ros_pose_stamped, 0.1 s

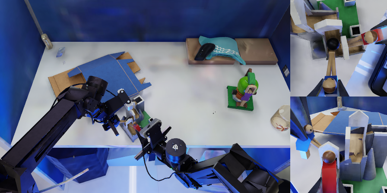R 368 3 98, 74 65 -16, 66 -75 1, 14. L 400 84 123, 20 -39 -90, -89 -46 0, 14. Camera -6 3 854, 57 -3 -82, -6 -100 0
right_pose: {position: {x: 0.3685, y: 0.0029, z: 0.0979}, orientation: {x: -0.712, y: -0.269, z: -0.608, w: 0.225}}
right_gripper: {position: 0.0139}
left_pose: {position: {x: 0.3999, y: 0.0839, z: 0.1234}, orientation: {x: 0.831, y: -0.508, z: 0.192, w: 0.117}}
left_gripper: {position: 0.0137}

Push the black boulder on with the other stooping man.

right_pose: {position: {x: 0.3615, y: -0.0014, z: 0.0998}, orientation: {x: -0.710, y: -0.270, z: -0.609, w: 0.229}}
right_gripper: {position: 0.0000}
left_pose: {position: {x: 0.4051, y: 0.0701, z: 0.1306}, orientation: {x: 0.827, y: -0.511, z: 0.200, w: 0.125}}
left_gripper: {position: 0.0000}
